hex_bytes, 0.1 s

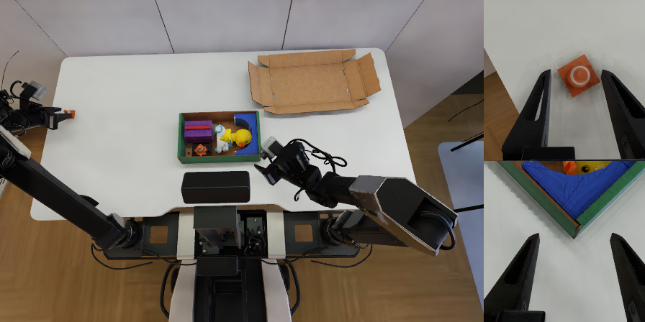R 67 753 253, -53 68 51, 69 -1 73, 62. L -594 790 428, 28 76 58, 90 0 -43, 44. Camera 820, 0 95 31, 100 0 0

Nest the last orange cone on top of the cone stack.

8008008008008008005B07FF800809800800800FFB
